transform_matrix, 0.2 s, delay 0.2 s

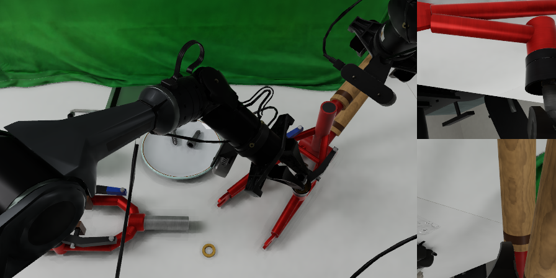R 503 -285 232, 60 -33 -73, 65 73 21, 60. L 319 -125 124, -17 -75 -64, 84 -45 30, 20. Camera 33 40 536, 67 -3 -75, 0 -100 3
right matrix: -0.462 0.653 0.601 0.503 0.604 0.727 -0.326 -0.285 -0.650 0.212 -0.730 0.232; gripper: 0.060
left matrix: 0.507 0.844 -0.174 0.319 0.485 -0.446 -0.752 -0.125 -0.712 0.297 -0.636 0.124; gripper: 0.020

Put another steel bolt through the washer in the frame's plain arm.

right matrix: -0.462 0.653 0.600 0.503 0.604 0.727 -0.326 -0.285 -0.650 0.211 -0.730 0.232
left matrix: 0.509 0.843 -0.173 0.321 0.490 -0.449 -0.747 -0.128 -0.708 0.295 -0.642 0.115; gripper: 0.007
